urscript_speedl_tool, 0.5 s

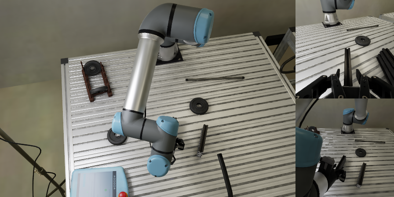R 95 1077 504, 20 70 69, 96 0 -28, 50. Camera 1126, 0 84 55, 100 0 0

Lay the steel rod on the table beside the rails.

speedl(in_tool([0.008, -0.001, -0.006, 0.00, 0.00, 0.00]), a=5)
rq_move(81)
